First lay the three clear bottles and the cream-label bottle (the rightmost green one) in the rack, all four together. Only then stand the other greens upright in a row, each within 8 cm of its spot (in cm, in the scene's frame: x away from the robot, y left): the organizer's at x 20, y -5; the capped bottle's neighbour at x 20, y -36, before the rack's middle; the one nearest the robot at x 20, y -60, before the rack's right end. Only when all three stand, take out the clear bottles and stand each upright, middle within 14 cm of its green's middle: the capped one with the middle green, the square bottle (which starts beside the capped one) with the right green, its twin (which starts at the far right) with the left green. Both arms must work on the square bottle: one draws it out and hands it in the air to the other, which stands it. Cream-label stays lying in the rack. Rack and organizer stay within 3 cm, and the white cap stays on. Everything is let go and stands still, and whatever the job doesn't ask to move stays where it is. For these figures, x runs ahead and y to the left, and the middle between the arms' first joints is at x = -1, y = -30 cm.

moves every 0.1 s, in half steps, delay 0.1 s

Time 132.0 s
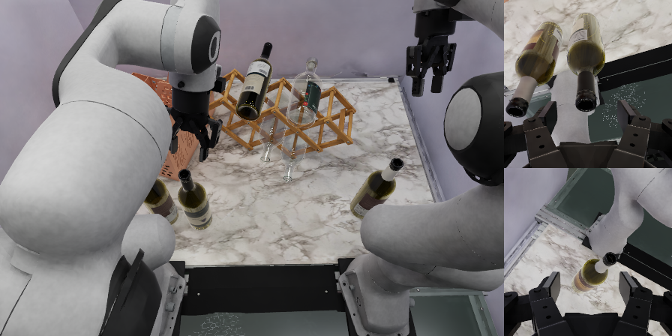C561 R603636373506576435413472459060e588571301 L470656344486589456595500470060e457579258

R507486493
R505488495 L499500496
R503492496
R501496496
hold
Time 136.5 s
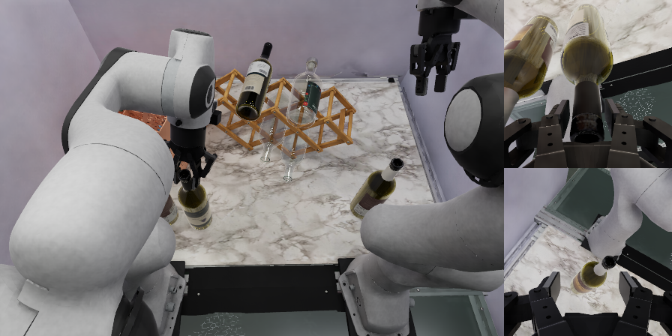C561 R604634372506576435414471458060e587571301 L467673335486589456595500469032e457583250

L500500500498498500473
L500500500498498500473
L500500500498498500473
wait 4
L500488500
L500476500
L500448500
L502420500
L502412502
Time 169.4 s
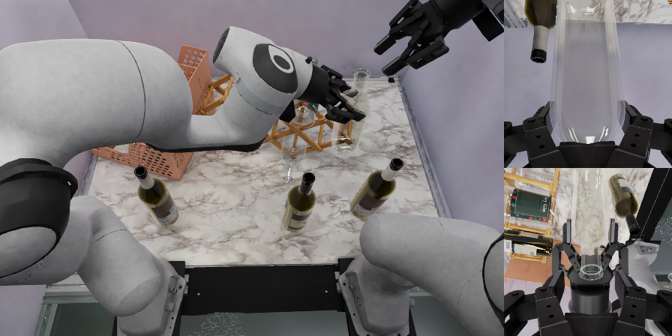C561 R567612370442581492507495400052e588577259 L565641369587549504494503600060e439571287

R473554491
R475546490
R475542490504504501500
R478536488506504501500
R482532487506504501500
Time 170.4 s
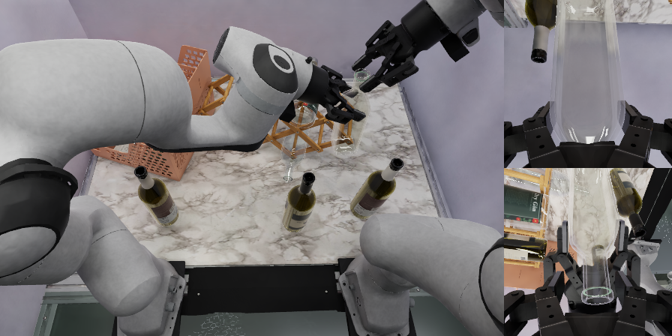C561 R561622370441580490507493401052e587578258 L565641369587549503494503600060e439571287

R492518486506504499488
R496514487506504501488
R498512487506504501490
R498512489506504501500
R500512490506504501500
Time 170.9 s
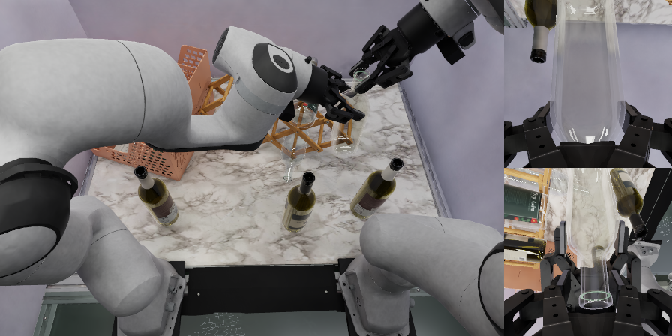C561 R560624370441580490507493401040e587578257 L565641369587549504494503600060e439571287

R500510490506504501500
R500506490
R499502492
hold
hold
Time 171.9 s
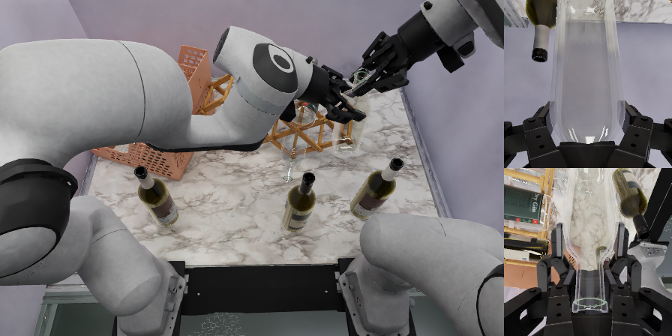C561 R559625368441580495505497400028e586580253 L565640368587549503495503600060e439571287

R502500502496498499472 L499500504
L499500504
L499500504
L499500504
hold
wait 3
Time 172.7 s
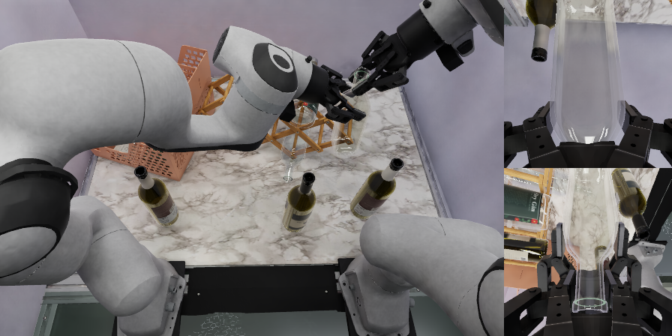C561 R559625368440580493506496400028e586580254 L565640369587549503494504600060e439571287

hold
hold
hold
hold
hold
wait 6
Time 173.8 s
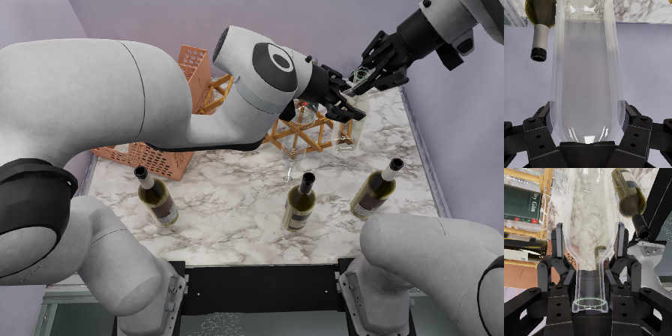C561 R559625368440580493506495400028e586579254 L565640369587549503494503600060e439571287

hold
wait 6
L500502502500498502525
L500502502500498502525
L500502502500498502525
R496498501 L500504500496498501517
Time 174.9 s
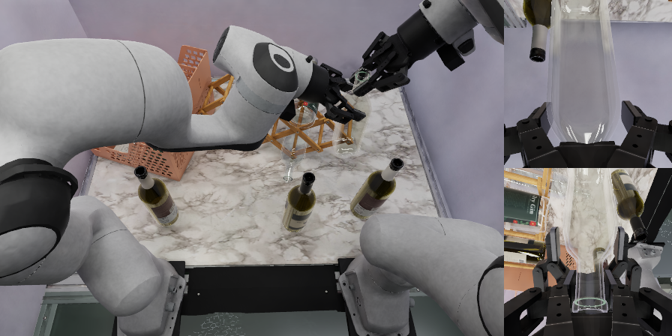C561 R560626368442581491507494400028e586579254 L565639369587549504495501600075e439571287

R493492507505502505490 L499512494494498501500
R492488511505504505490 L497516491491500503500
R492488511505504505490 L497514491491500503500
R492488511505504505490 L497514491491500503500
R492488509505502505490 L499512492494500501500
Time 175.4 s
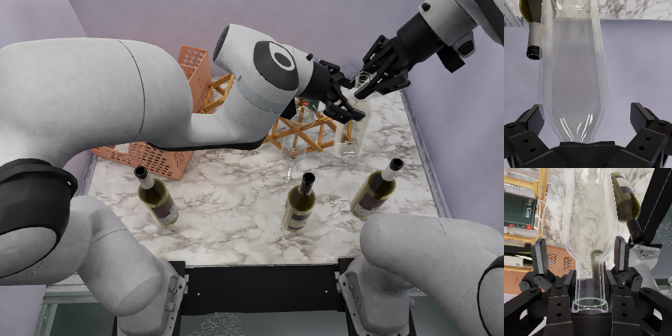C561 R560626367442581491507493400028e586579254 L565639370587549505494501600085e439571287

R493490507505502505490 L499508494
R495492503 L501504494
R498494502 L503500496
hold
hold
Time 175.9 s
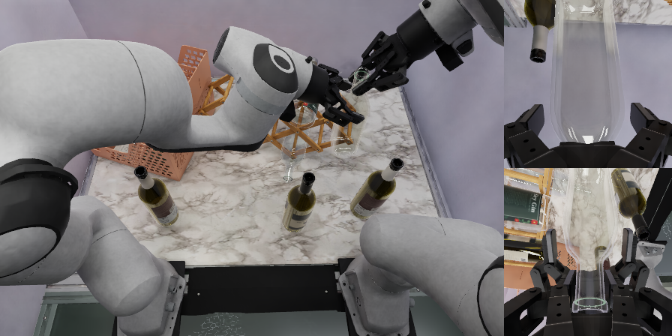C561 R559625368440580493506495400028e586580254 L565640369587549504494503600085e439571287

L490494500
L480488501
L453474500
L427460498
L430460496
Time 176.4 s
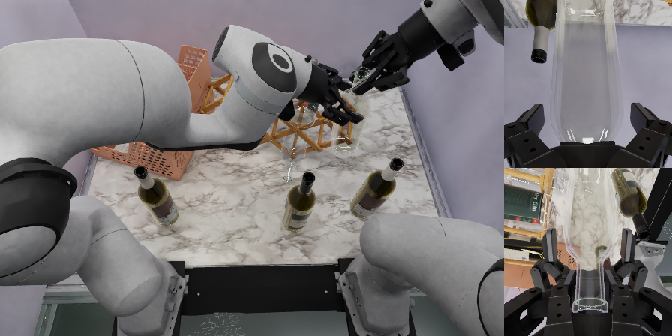C561 R559625368440580494506496400028e586580254 L563640369587550503494504600085e437571285

L416452492
L409450486
L419456486
L429462488
R510508500498496500490 L449476487
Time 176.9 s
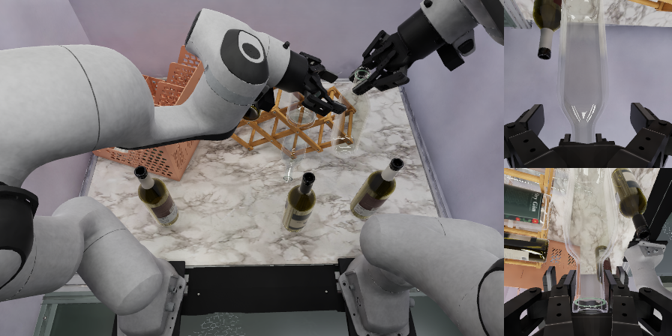C561 R559625368440580494506496400028e586580254 L552633370587549503494504600085e430571279

R520512501498492498490 L467488488
R546520506496478497490 L477494492
R567528509493464495490 L483496495
R588536517489456492490 L485496495
R599536529487452492490 L485494495
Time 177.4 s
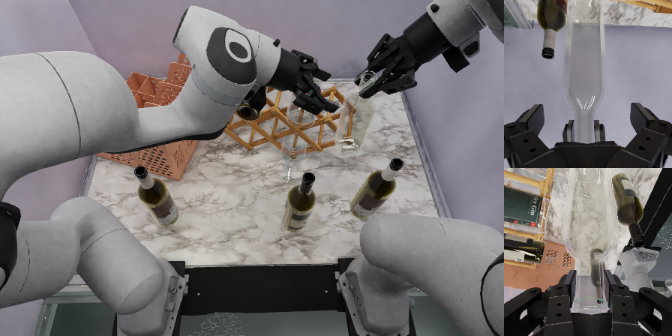C561 R564627367441580490514498401028e587579256 L549631369587549503494504600085e427572276

R589530536487456492490 L489494496
R587532537487456492490 L492494497
R588534533487456492490 L496498497
R591536528487456492490
R569524522487466494490 L504502501
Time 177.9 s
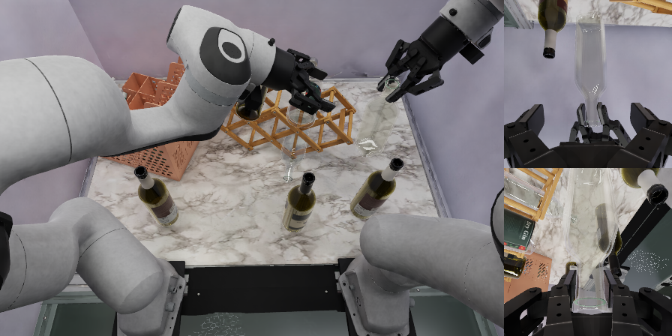C561 R580634371446580474537495407028e591573271 L547630368587549504494503600085e426573274

R570528518487468494490 L504502501
R572536516489464494490 L504502503
R583544514489460494490 L504502503
R567536511489468494490 L503502505
R565544509489466496490 L503502505
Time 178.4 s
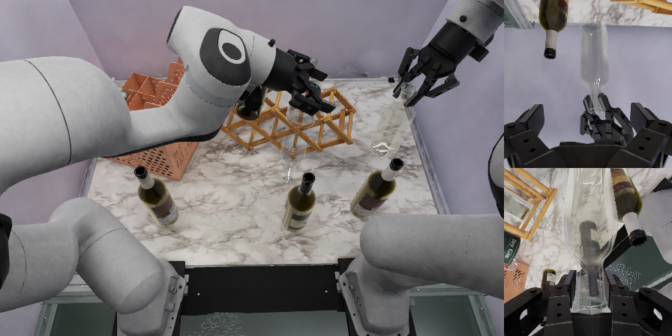C561 R593642373452580463553493416028e594571284 L547630368587549504494503600085e426573274

R564552505489464496490 L503502505
R569562500489460496490 L504502503
R555550499490468496490 L504502503
R549558496490466498490 L504502503
R546568494492464499490 L503502505
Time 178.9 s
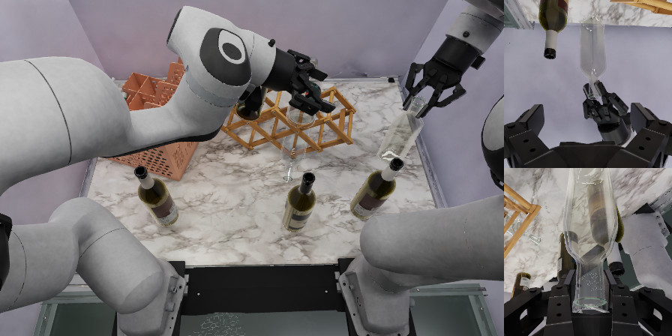C561 R602652372458578453567492426028e595570294 L547630368587549504494503600085e426573274

R546580490494460499490 L503502505
R536568492494468499490 L503500505
R525576482496468501490 L503500505
R518576477498466502490 L503498505
R515576472500466502490 L502498502
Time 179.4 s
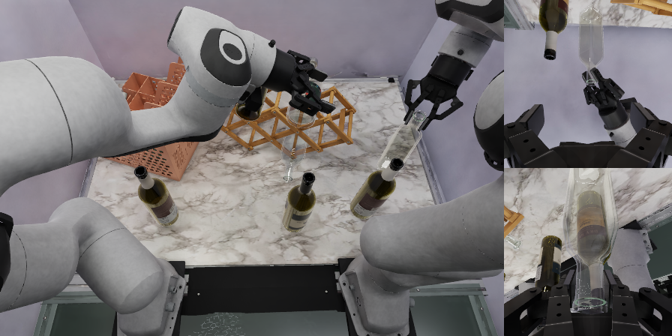C561 R607663371463576446579495439028e596571300 L547631368587549503494503600085e426573274

R511566473498470502490 L502496502
R508558477498472502490
R509548483498476500490
R510542490498478498490
R512536492498480498490
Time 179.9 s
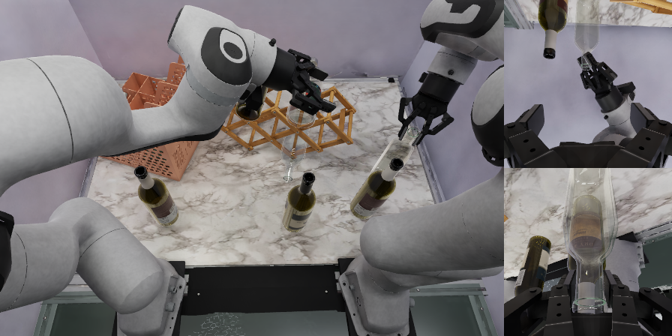C561 R607674367466575444586501449028e596571302 L547630368587549504494503600085e426573274

R511528494497484495490
R513526496497486495490
R513526496497488493490
R513528496497488493490
R513530496495488493490
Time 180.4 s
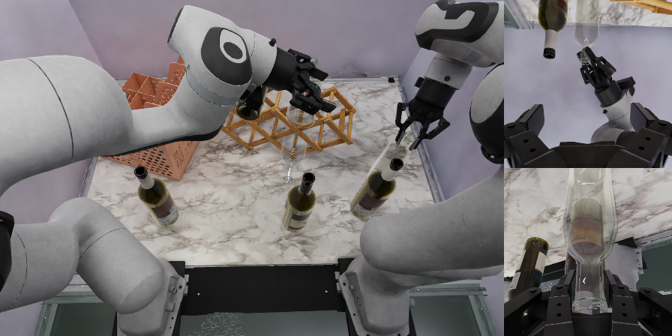C561 R607677367467576444587502452028e596571303 L547630368587549504494503600085e426573274

R513526496495490493490
R513520496495490493490
R513516498495490493490
R513512498495490493490
R513510498495490493490
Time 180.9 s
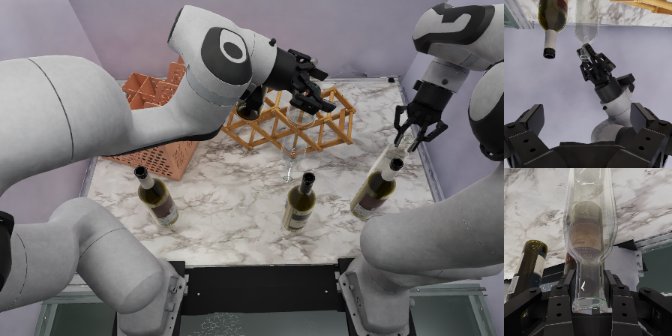C561 R607680367467576443587502452028e596571304 L547630368587549504494503600085e426573274

R513510498495490493490
R508508499497490495490
R506506501496492497490
R504502503
R504500503
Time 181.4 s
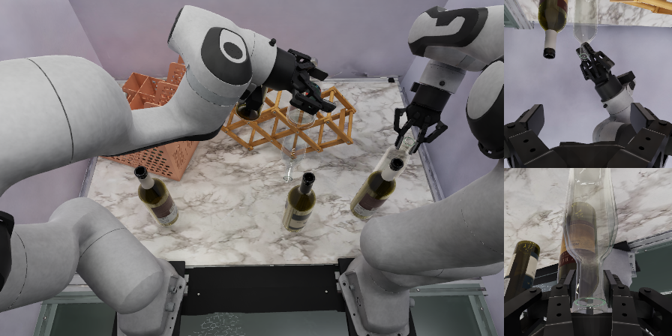C561 R608681366471575441590499456028e596572306 L547630368587549504494503600085e426573274

R503496505
R503494505
R502494502
R502496500
hold
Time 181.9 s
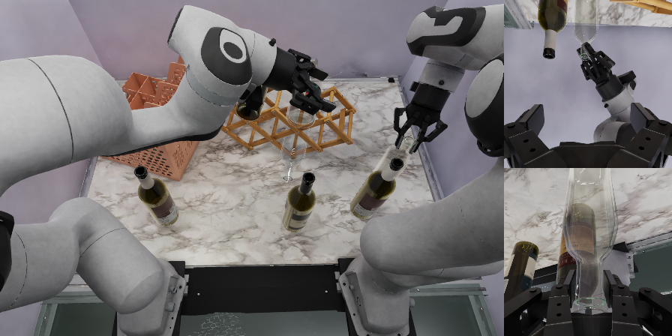C561 R608681367472575441590499456028e596572306 L547630368587549504494503600085e426573274

R499498496
R499498496
R499498496
R499498496
hold
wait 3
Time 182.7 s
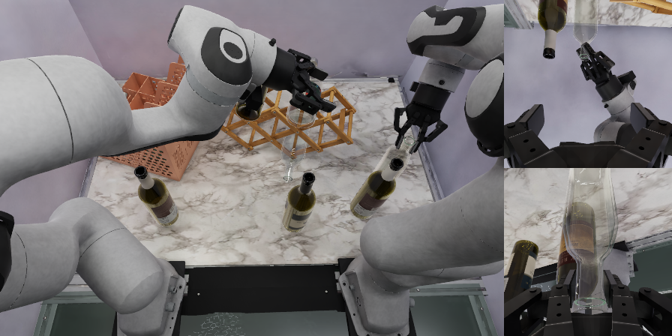C561 R608681366472575440590499456028e596572306 L547630368587549504494503600085e426573274

hold
R500500500500502500524 L498500500504504501500
R500500500500502500524 L494500499508506499500
R500500500500502500524 L490506500518516499500
R500502500502502500515 L484512501529526497500
R504492511 L475526502537532496500
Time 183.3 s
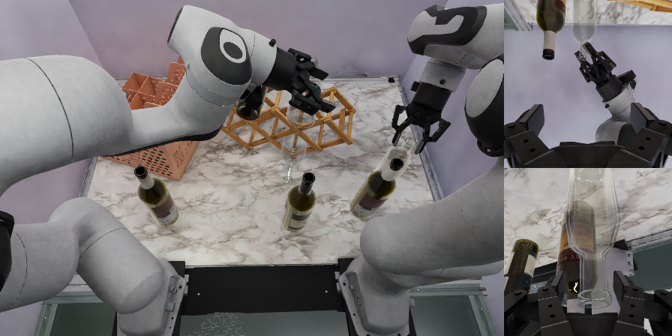C561 R608680366472575440590499456050e596572306 L547630368587549504497499600085e426573274

R507480517 L471538501541536495500
R515456533 L470548499541534495500
R521438546 L474552496539532495500
R520438548 L481546493532526493500
R523436555498500498500 L481552493534526494500
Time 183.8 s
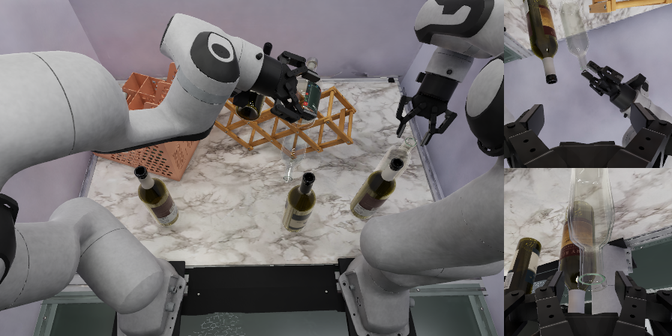C561 R610674370471575441590499456052e596572307 L541638370587549500514474596085e426572276

R522438559496502497500 L479562494538526492500
R517460545 L485546493528520493500
R507472540487510492508 L483556495530520493500
R501480533478518484508 L482562497534520494500
R488480533469528478507 L478574498539522495500
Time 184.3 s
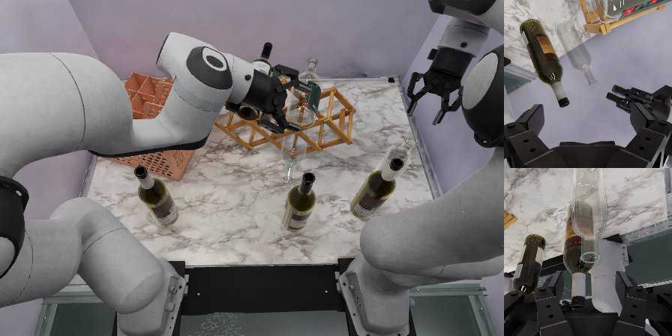C561 R614662377472575440589497454056e597573311 L537649371587549500525456586085e427572279

R479478539466534474500 L474586500541522495500
R468478543466536474500 L473592502543520497500
R457480547466538474500 L475592502543520497500
R447484550466540476500 L477592504545516500500
R440486553466540476500 L477590506544514502500
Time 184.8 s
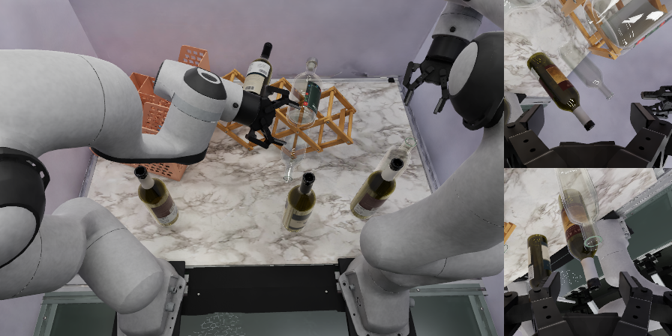C561 R611657381470566431576473441060e597576320 L531665371587549501535436568085e430571284

R434492556465542478500 L476588508546514504500
R429494557465542478500 L478586508546514506500
R425500560465542480500 L480584511546512506500
R422504562465540480500 L482582513546510506500
R422510566465540482500 L484580513545510508500
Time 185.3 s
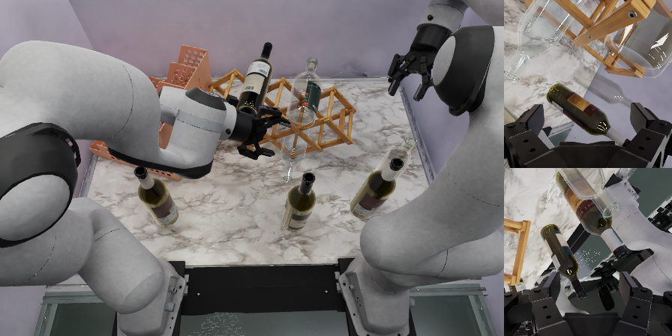C561 R600654388460556427554451432060e597581331 L526682372585551508543422545085e436571291

R421514568463542481500 L485580514545510510500
R420520574462542483500 L491576515545508512500
R422524576462542485500 L495574515546508514500
R423530580462540487500 L503570517546508516500
R425532583462540487500 L511566518546508518500
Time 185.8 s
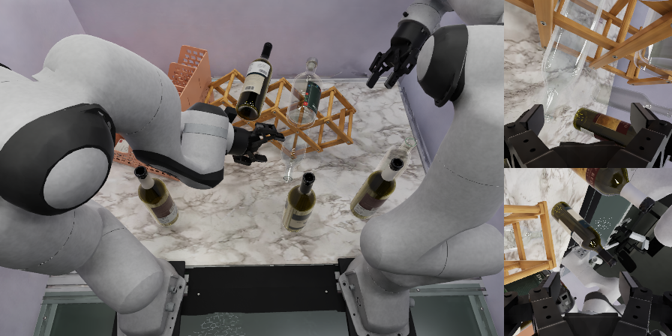C561 R586657399445544429531432434060e597588342 L523696374582554518551416520085e443571299

R447526562473530491500 L513544518532506514500
R450528565473528491500 L521542522532506514500
R450528569471532493500 L526540525536506516500
R458520558475528494500 L525532520530504513500
R458530566472530495500 L531534520530506515500
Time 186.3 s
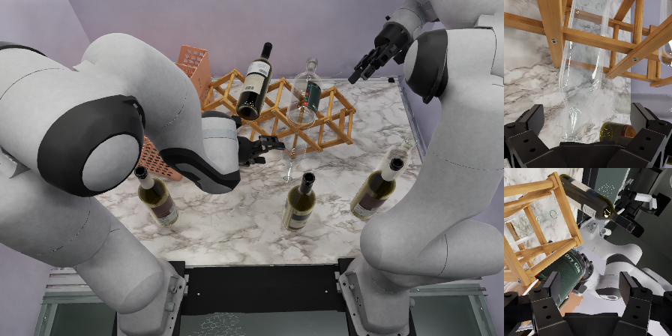C561 R576662410433533433516419443060e598596350 L524705376578556527558419500085e450573305

R459536574468532495500 L535536522531506518500
R467530563474528496500 L529528521528504515500
R467538572472530495500 L531524520520504512500
R464544579468532497500 L530522517515502509500
R460548589462538498500e505566543 L523514518511502506500
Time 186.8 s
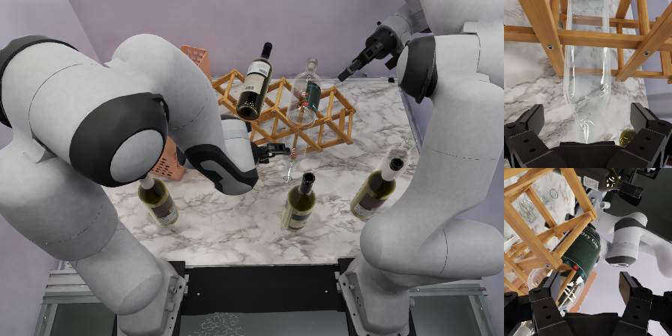C561 R571666419424524440507410456060e599603357 L527711378574558533565425488085e456575310

R463550587462536500500 L518508515508500503500
R472544570470528499500 L512502512506500503500
R479540561472526499500 L510500510506500501500
R482532556472524497500 L509498508506500501500
R483524554472524497500 L509496508506500501500
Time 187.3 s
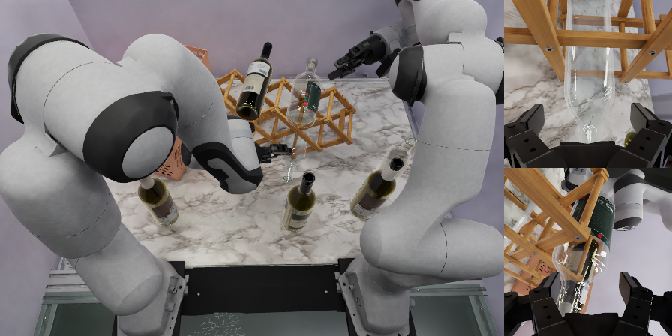C561 R566674430414511451503403474060e601612362 L529712379574559534566426486085e458577312

R484520546478520498500 L509498506
R485518542478518498500 L507500505
R485516538480518499500 L503502505
R485516538478518500500 L499502504
R484516536478518500500 L495502503
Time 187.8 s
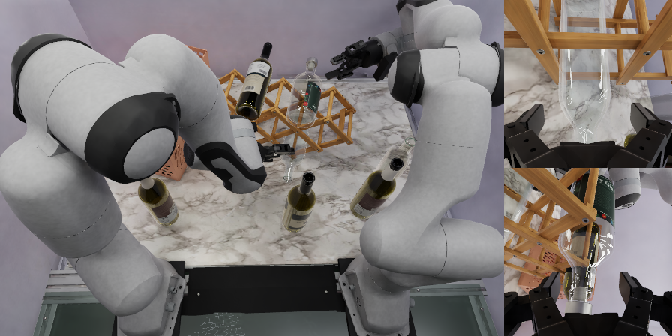C561 R565676435409504458502401487060e602616364 L530712380574558535566426484085e458577312

R482518533480516501500 L496500501
R480518533482514501500
R481514527486512500500
R484510524490510498500
R486506520492508499500
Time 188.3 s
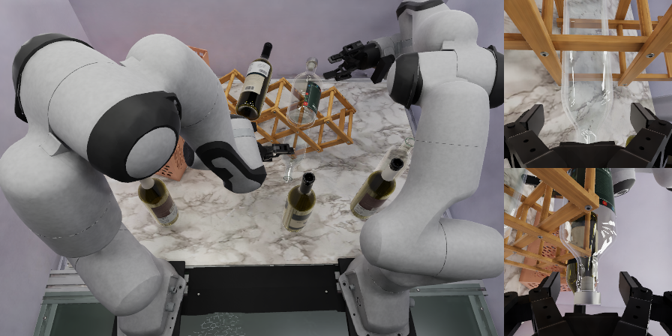C561 R564678437407500462502400495060e602618365 L530712380573558535566427484085e459577312

R488504520494506499500
R489504518494506499500
R489504518494506499500
R491506515496506497500
R494504511
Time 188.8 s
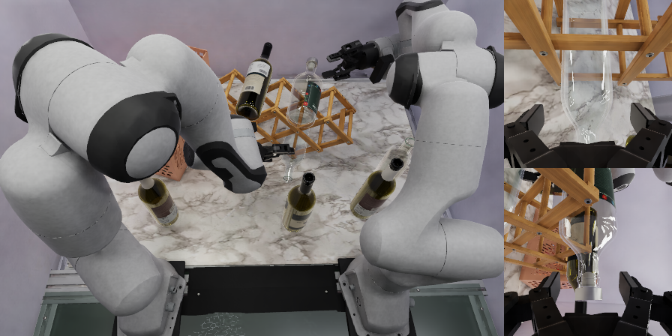C561 R563678439407499464502400497060e602619365 L530712380573558535566427484085e459577312

R497504506
hold
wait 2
R489498496 L508504503
R477496492 L515512507
R460496487 L528522515
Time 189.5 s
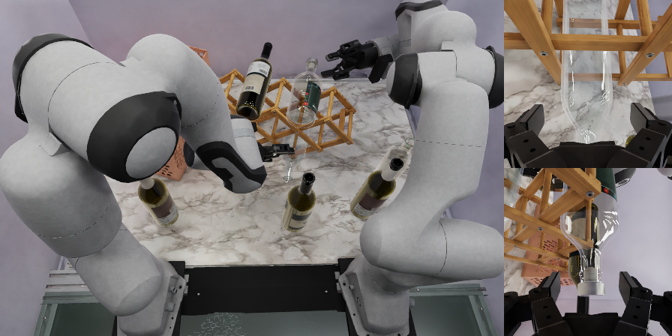C561 R562679440406499466502400497060e602619365 L530712380573558535566426484085e459577312

R448496481 L539532521
R451496477 L539534521
R454492474 L539540521
R462490473 L537538521
R468488474 L533534518
